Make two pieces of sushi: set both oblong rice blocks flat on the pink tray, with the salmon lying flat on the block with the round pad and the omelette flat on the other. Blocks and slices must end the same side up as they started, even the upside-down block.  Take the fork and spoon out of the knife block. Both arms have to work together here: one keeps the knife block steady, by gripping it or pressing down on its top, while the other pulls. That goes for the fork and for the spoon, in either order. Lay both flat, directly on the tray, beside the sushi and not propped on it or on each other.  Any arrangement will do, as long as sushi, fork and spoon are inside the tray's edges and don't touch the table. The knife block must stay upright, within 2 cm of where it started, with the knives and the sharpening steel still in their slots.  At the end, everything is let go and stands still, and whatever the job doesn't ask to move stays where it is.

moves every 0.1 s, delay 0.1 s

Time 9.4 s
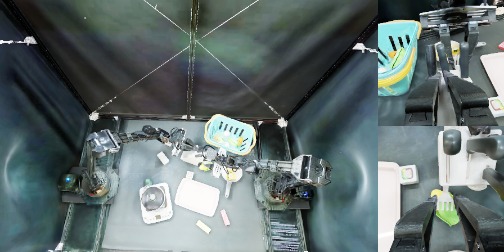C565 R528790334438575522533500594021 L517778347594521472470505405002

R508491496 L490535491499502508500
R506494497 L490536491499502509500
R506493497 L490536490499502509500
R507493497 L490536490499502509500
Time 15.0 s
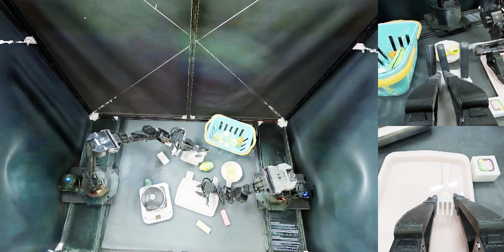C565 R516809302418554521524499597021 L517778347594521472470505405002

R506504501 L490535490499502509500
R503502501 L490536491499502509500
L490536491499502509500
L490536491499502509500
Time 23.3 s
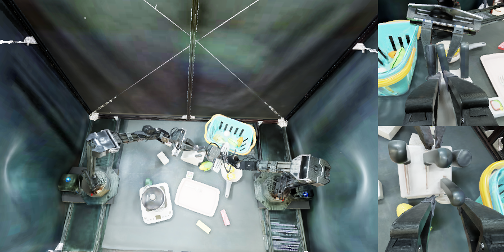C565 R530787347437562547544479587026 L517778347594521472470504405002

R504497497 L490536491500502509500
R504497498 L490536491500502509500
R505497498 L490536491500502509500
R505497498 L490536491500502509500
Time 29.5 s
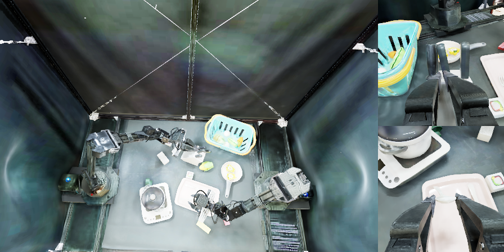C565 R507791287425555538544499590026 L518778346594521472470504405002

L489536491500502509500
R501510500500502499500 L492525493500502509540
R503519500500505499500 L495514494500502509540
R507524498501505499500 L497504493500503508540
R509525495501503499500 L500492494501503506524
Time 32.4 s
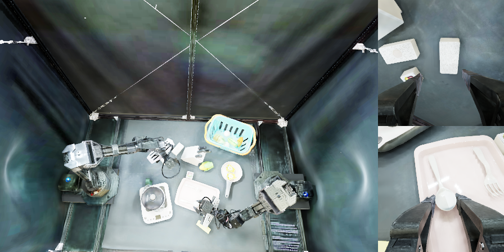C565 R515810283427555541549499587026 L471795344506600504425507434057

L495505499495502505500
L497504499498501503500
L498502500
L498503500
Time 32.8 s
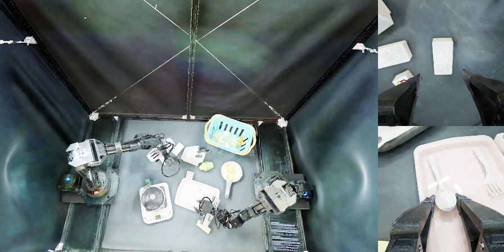C565 R515810283427555541549499587026 L470796344503600500425502434057

L499503500
L499503500
hold
hold
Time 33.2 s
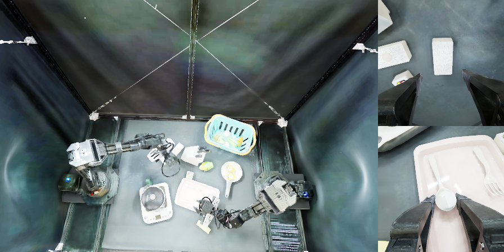C565 R515810283427555541549499587026 L470796344502600500424501435057

hold
hold
hold
R500500500500500500514 L499508499
R499500500500500500510 L499515500
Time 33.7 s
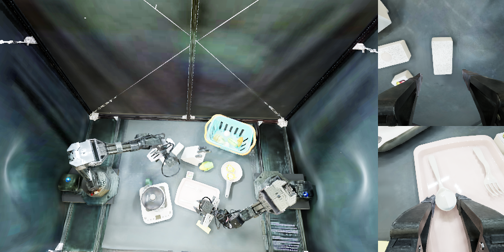C565 R515810283427555541549499587030 L470797344502600500424501435057

R502487499501500500505 L498522500
R505476497 L495526499
R507466492497497502500 L495527498
R509465487494495503500 L495526497
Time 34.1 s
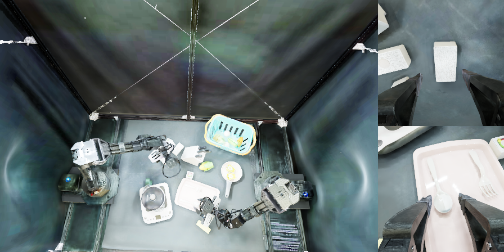C565 R516806283428555542549498587036 L471803344503600500424502435057

R511475478488489503500 L495523497
R513484471484484503500 L494520498
R517489462479480502500 L495513498
R519489456476478500500 L495507498
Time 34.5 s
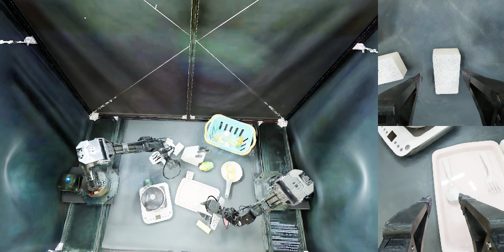C565 R521798273421558518534518592036 L471810344503600500424502435057

R522488452476477496500 L495504498
R524489451477476492500 L495504498
R527489449481477488500 L495503498
R529489448485476484500 L495503498
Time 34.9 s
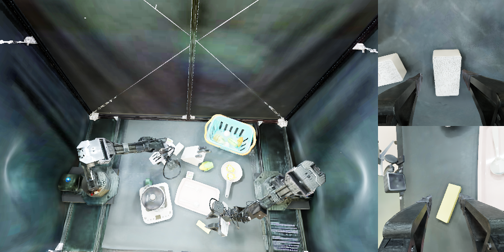C565 R529795255427564478512545589036 L470810344503600500424502435057

R530488444493477482500 L495502498
R524487449497478486500 L498501499
R516487462502485490500
R514487465507488493500
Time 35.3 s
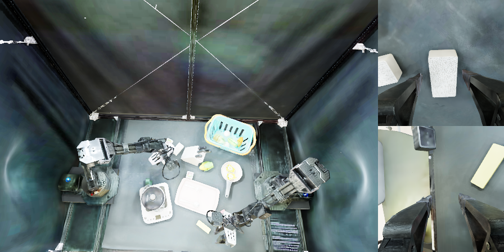C565 R538794240447574458503551586036 L470811344502600500424501435057

R514487465511487495500
R511490471511487498500
R507492478509491499500
R500494488505496500500
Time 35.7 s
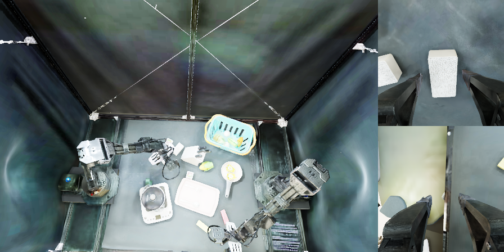C565 R545791229459582460495541591036 L469811344502600500424501435057

R497495493
R497497495
R497496495
R496496495
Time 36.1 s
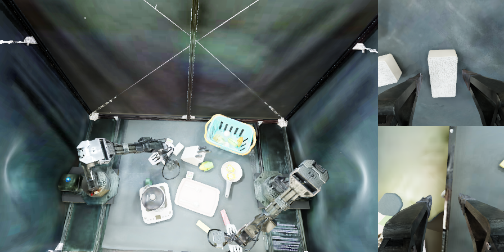C565 R545791228460583462494539592036 L469811343502600500424501435057

R497496495
R498497496
R498499498
R499499499
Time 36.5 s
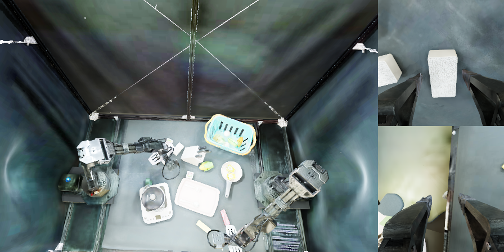C565 R544790227460583461493540592036 L469811343502600500424501435057

hold
hold
L500500500500500500471
L500500500500501500471
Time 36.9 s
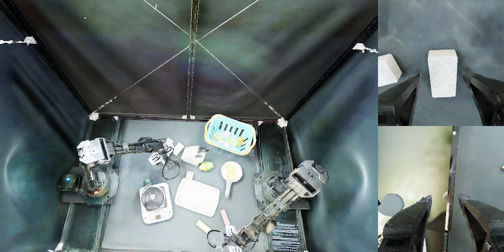C565 R544790227460583461493540592036 L469811343502600500424501435046

L500499500500500500483
L500500500500500500493
L500500500500501500493
L500500499500500500493
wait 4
L500486501
L500471500
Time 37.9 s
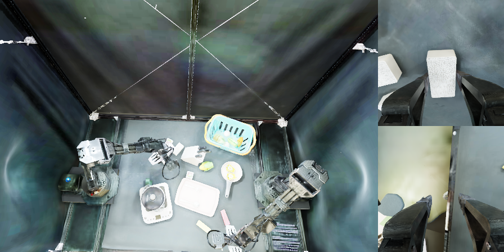C565 R544790227460583461493540592036 L469811343501600500424501435036

L504463498
L509460497
L520472483500496499490
L530483470500492500490
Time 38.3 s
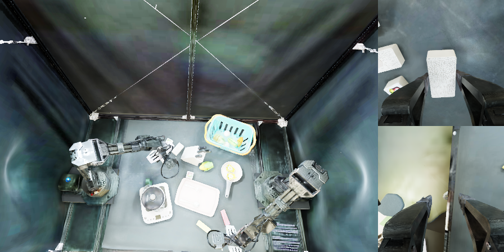C565 R544790227460583461493540592036 L469799342500600499425500433036

L543492453500489501490
L550497444500487502490
L553497439501484501490
L554497438501483500490
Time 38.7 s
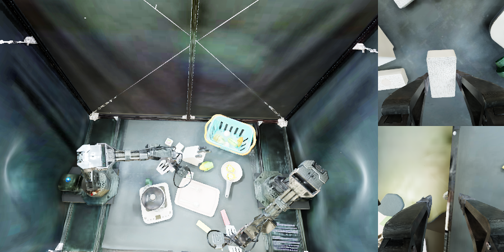C565 R544790227460583461493540592036 L482797326498600499437498423036

L554496439501482498490
L553496440501481497490
L546500448501483497490
L540503456500485496490
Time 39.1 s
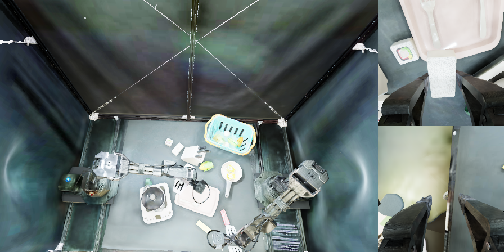C565 R544790227460583461493540592036 L501797303499600500460500409036

L528510470500489497490
L521515481500493497490
L514519490500496498490
L511521495500498497490
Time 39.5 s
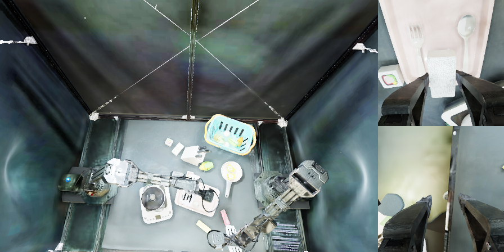C565 R544790227460583461493540592036 L508803295500600500469500405036

L509518497500499497490
L506517497
L502512498
L502505498
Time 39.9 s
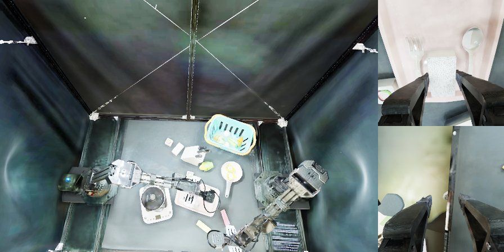C565 R544790227460583461493540592036 L510810294502600500470500405036

L502501498
hold
L501500498
L502499498
hold
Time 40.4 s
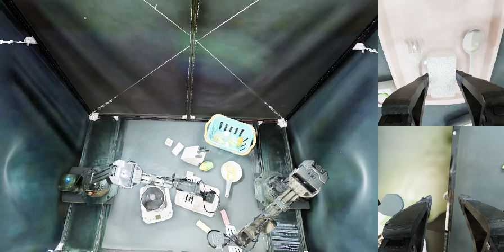C565 R544790227460583461493540592036 L510810294502600500470501405036

hold
hold
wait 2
R495503507502504496512 L500499500500500500514
R490505513503508493512 L501500500500500500510
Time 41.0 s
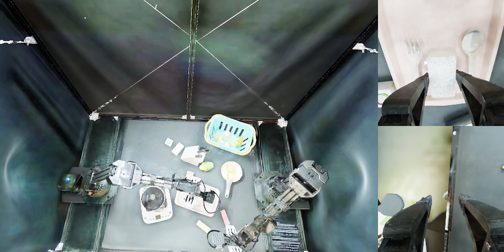C565 R544790227460584462494539592041 L510810294502600500470501405039

R482508524507514487506 L500486500500500500506
R476511532509519483500 L500473500
R472512538511522480500 L501460503500498499500
R471512540511523479500 L503451506500496497500
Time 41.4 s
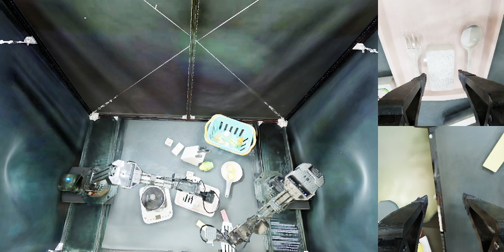C565 R539793234469592475514530594047 L509807294500600500471500404045

R473512539511523480500 L499458521501489494500
R474511537510522480500 L495465536501481492500
R478509532509519483500 L489472554502473491500
R482507528507516486500 L484474565502468490500
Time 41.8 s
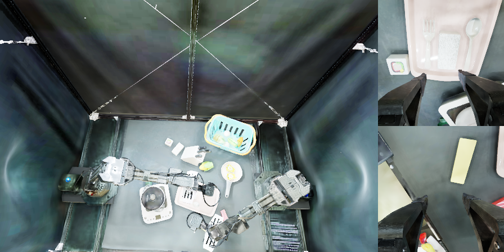C565 R530799248492600495547508588047 L506793302507600502490503400045

R487504520505511490500 L481480567503467490500
R490502514503508493500 L481485567503466490500
R495500508502505497500 L481495566502466491500
R497499506501503499500 L480502565502466492500
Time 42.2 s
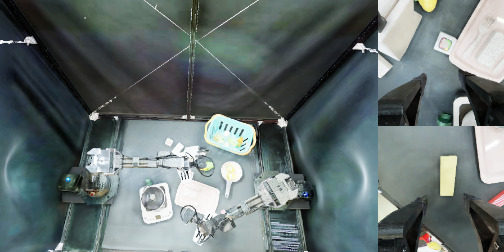C565 R527800253501600500555500583047 L501789322515599509528504404045

R498497503 L479510566502467494500
R498498503 L479516564501467495500
R498498503 L482517557501471496500
R498498503 L484517550501475496500
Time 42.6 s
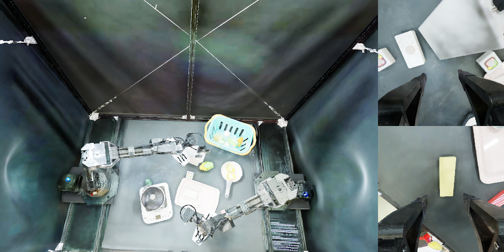C565 R526800253501600500556499583047 L493793347517597518569501427045

R498498503 L488516535501483498500
R499499503 L490513525501489499500
R499499502 L494508514500495500500
L496506507
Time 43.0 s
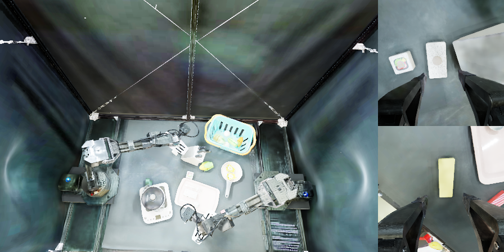C565 R526800254501600501557499582047 L491796356517596521580499439045

L497504504
L498503504
L497503504
L498503503
L498502503
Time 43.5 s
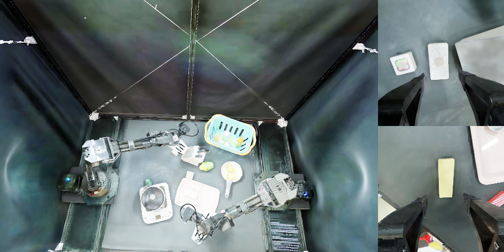C565 R526800254501600501557499582047 L490797356517596521580499440045

L498502502
hold
hold
hold
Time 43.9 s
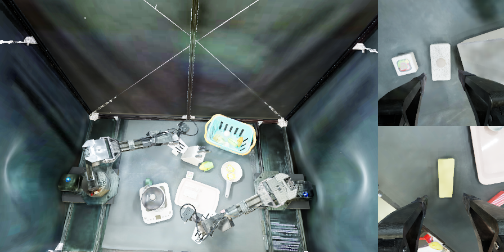C565 R526800254501600501557499582047 L490797357516596521580499440045

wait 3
R502510502 L500506500
R505521505 L500512500
R507528505 L499516500
R506532504 L500516500
R506531503 L499517500
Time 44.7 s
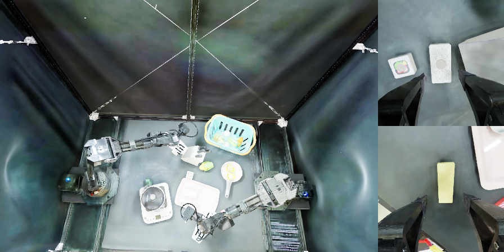C565 R526805255499600500557501582047 L490801357516596521580499440045

R506529503 L499517500
R505520502 L499517500
R505513503 L499517500
R505509502 L499516500
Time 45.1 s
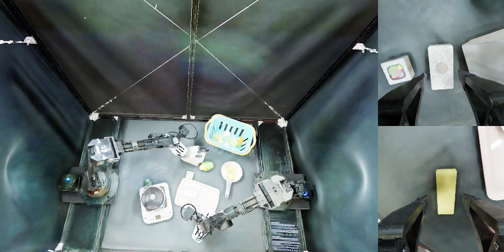C565 R526811255499600500557501582047 L490808357516596521580499439045

R505508502 L499514500501500500500
R505508502 L499509501
R505507502 L500504500
R504505502
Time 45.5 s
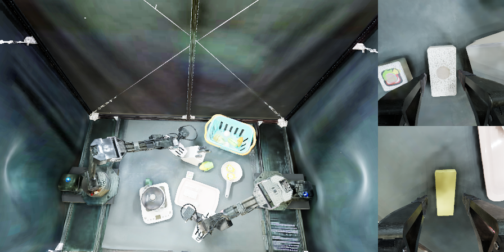C565 R527812255500600500557500582047 L489811357516596521579500439045

R503503501
R502502501
hold
hold
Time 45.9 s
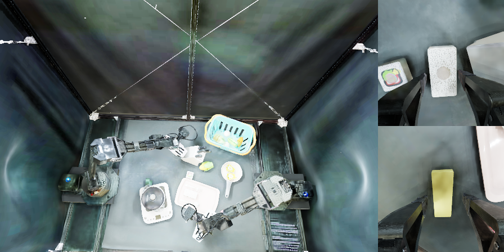C565 R527813256501600500557499582047 L489811357516596521580500439045

hold
hold
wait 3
R500500500500500500468 L500500500500500500483
R500500500500500500468 L500500500500500500483
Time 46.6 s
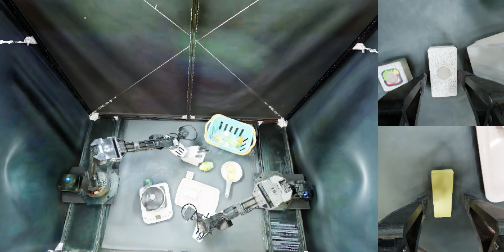C565 R527813256501600501557499582041 L489811357516596521580500440042

R500500500500500500481 L500500500500500500490
R500500500500500500491 L500500499500500500493
R500500500500500500491 L500500500500500500493
R500500500500500500491 L499501500500500500493
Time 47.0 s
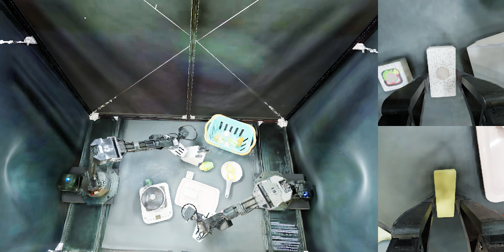C565 R527813256501600501557499582025 L489811357516596521580500440036

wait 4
R500486500
R500472500
R497461502
R492454503499499502490
R484464519499496502490
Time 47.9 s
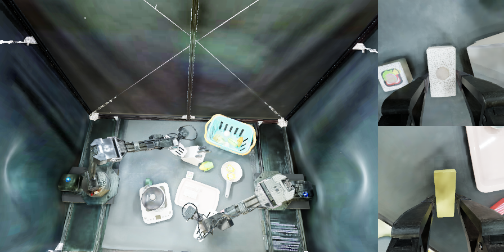C565 R529807257504600502557496582025 L489811357517596522580500440036

R479475533499493502490
R471483552498491502490
R466485563498490502490
R464486566499490502490
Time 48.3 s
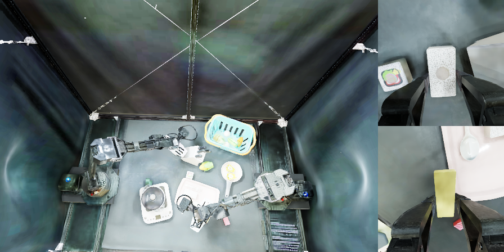C565 R522801270504600501547497588025 L489811357517596522580500440036

R466489564499489502490
R473497550499490502490
R477502539499493502490
R484510522500496502490
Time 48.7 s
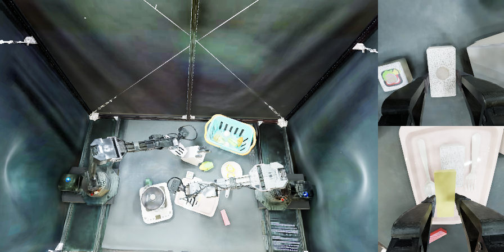C565 R512800293503600501533498594025 L489811357517596522580500440036

R489516511500497502490
R492517504
R495516501
R498511501
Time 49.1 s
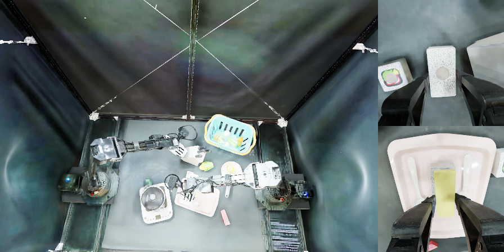C565 R509805295502600501531499595025 L489811357517596522580500440036

R499504501
hold
hold
hold
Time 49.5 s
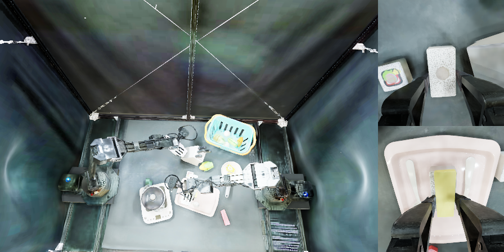C565 R509807295502600501531499595025 L489811357517596522580500440036

R498499501
R498499500
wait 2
R499499500500500501517 L500489500
R499499500500500501517 L500479500
R499486500500500500512 L501470500
R500474499 L503465502
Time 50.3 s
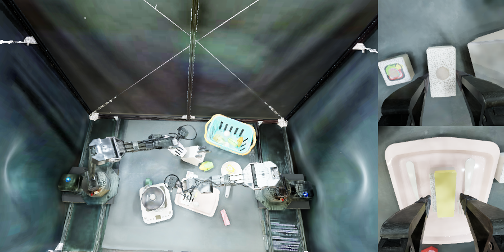C565 R509807296501600501531499595040 L488809356515597521581500441036

R504468496 L503467495500501500490
R506465492499498502500 L500471488499501502490
R520473479499494502500 L494480467498501506490
R533482469500491501500 L489487450498500509490
